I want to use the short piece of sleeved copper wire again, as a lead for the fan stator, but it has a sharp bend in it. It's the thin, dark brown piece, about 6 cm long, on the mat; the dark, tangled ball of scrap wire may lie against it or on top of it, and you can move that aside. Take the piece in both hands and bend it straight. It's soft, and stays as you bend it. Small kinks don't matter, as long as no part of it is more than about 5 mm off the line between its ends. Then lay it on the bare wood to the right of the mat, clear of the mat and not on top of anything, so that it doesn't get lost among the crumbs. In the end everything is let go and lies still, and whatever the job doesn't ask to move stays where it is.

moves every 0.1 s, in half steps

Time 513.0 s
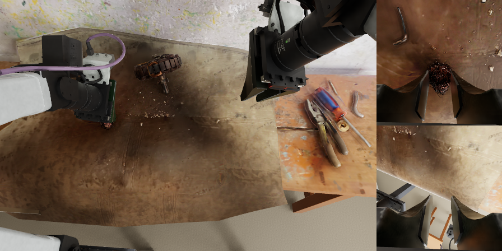C562 R530594317462588528593536512029 L446632330508587548598501481032

L520498510509520494490
L518504509507518494490
L515508505505518495490
L516506507505514495490
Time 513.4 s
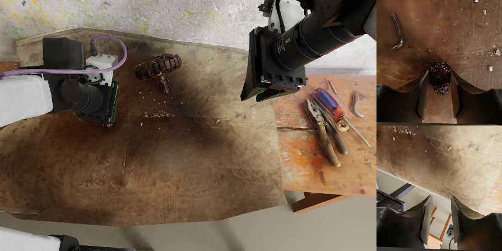C562 R530594317462588528593536512029 L447633330511586549597501476032

L513504505503510495490
L513500505503508495490
L513500501501508496490
L513500501501508496490
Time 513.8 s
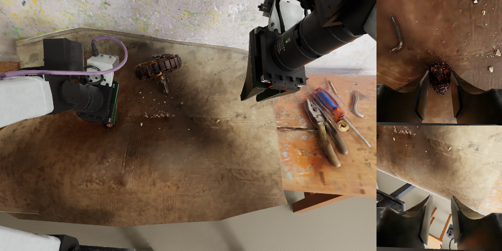C562 R530594317462588528593536512029 L447633331512586549597501474032

L513500501501508496490
L511500502501506496490
L508500500
L504500499
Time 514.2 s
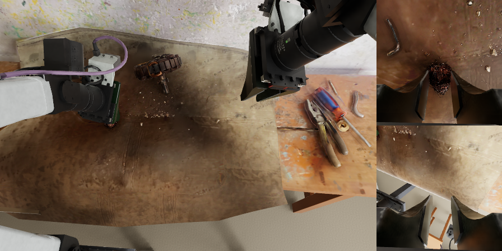C562 R530594317462588528593536512029 L448633331515586550596500472032

hold
hold
hold
hold
L500500500500498500522
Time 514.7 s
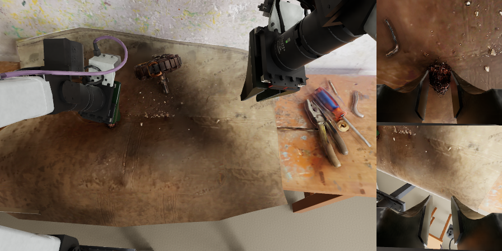C562 R530594317462588528593536512029 L449633331515585550596499471032

L500500500500500500522
L500500500500498500520
hold
hold
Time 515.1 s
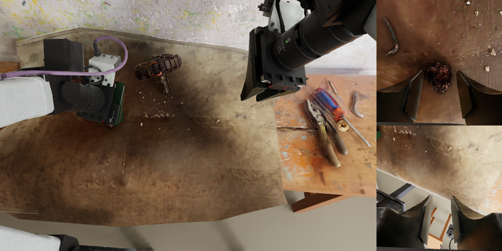C562 R530594317462588528593536512029 L449633331515585550596499471053

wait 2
L500470498
L499442494
L493428497498512502500
L488414509499524504500
L481430518497538507492
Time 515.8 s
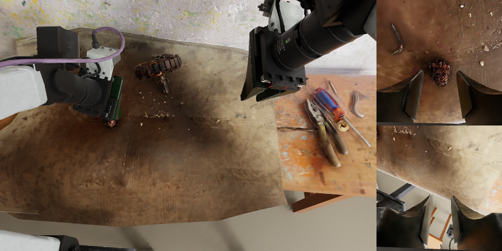C562 R530594317462588528593536512029 L448626332517586548594500466052

L476458511494548509492
L472484504488554511490
L475502499482558510495
L476504501482558510492
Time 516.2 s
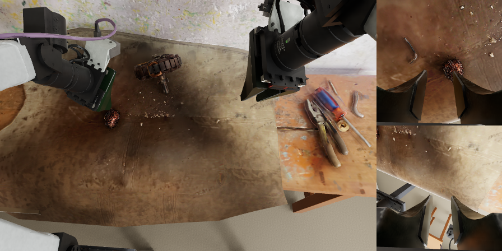C562 R530594317462588528593536512029 L445624335522588542585503448042

L476498503486560509495
L476494503488560509492
L476496501486560509495
L475496499486560509492
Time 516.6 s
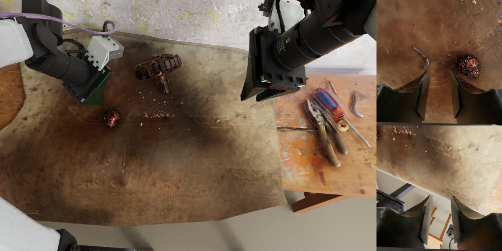C562 R530594317462588528593536512029 L441625339527591532568506427032

L477498497485560507494
L478498492483556508492
L480498490483550506495
L483496487484544503500
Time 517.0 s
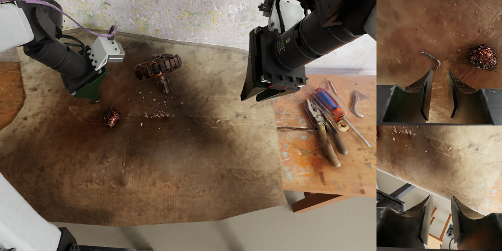C562 R530594317462588528593536512029 L437626343529593521544506410023

L482496483484538503494
L482496483484536503494
L483496485484534503500
L482496483484530503500
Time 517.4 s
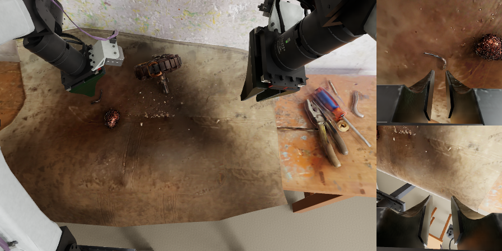C562 R530594317463588528593535512029 L436626345530594514529505405018

L485494479484520503500
L486494474486512503500
L488494474486506501500
L489494476488504500500
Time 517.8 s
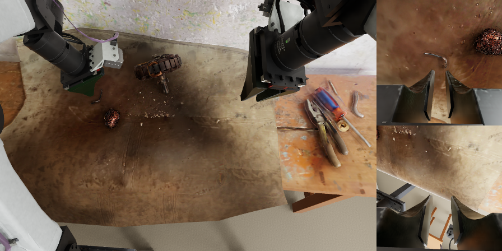C562 R530594317463588528593535512029 L435626345530595511521504402017

L489494476488502500500
L489494478488500500500
L490494480490500502500
L496498480490500502500
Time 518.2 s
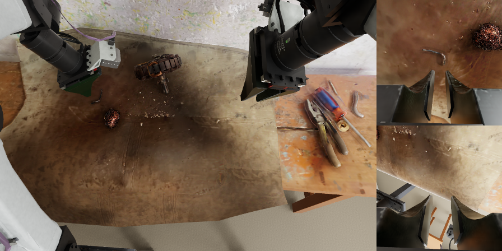C562 R530594317463588528593535512029 L434625344530595508521502402017

L499500484492500500500
L500500490
hold
hold
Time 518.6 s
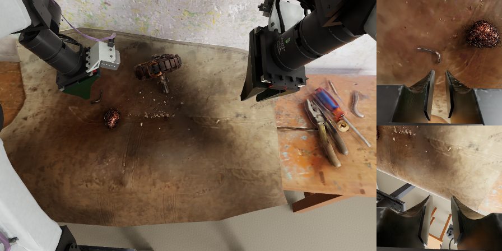C562 R530594317463588528593535512029 L434625342530595505521499402017

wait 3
L500516502
L500530502
L500540502
L498546502
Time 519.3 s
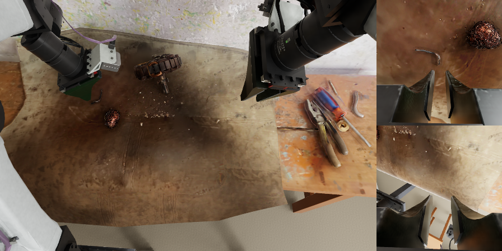C562 R530594317463588528593535512029 L434627342530595504521498402017

L498542502
L499536504
L499532504
L501532504
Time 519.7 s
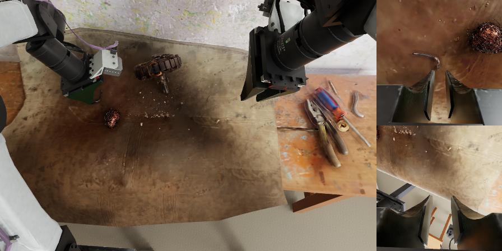C562 R530594317463588528593535512029 L434631342530595504521498402017

L501534504
L500534502
L500528502
L500522502
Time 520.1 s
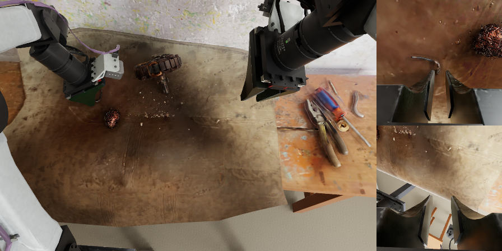C562 R530594317463588528593535512029 L434634342530595504521498402017

L500518502
L502516502
L502516500
L502516500
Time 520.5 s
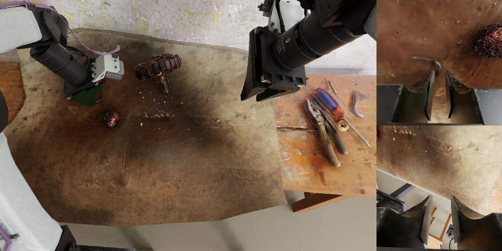C562 R530594317463588528593535512029 L433634342530595505521498402017

L502514500
L500508502
hold
hold
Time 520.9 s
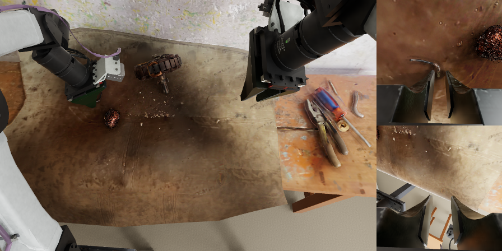C562 R530594317463588528593535512029 L434636342530595505521498402017

hold
L500500502502500500483
L500500502502500500483
L502498498502500500493
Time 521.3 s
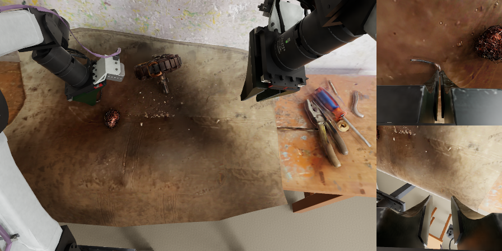C562 R530594317463588528593535512029 L433636342530595505521499402002

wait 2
L502496498
L502470498
L502442498
L509416496502500498499
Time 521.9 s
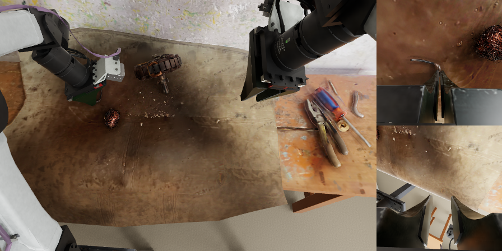C562 R530594317463588528593535512029 L434635342530595505521498402002

L517390494503500493499
L543390481507498482499
L571396467508498472499
L578414461506496470499
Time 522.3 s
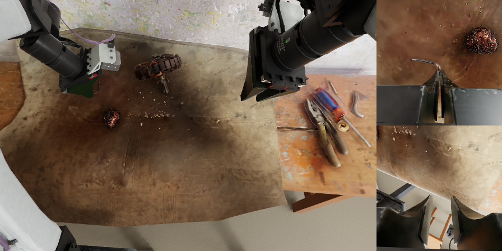C562 R530594317463588528593535512029 L437625341535593509522501402002

L588434451503496465499
L600448449502496461499
L599452453502496461499
R482506504496492509500 L601444467508494460499
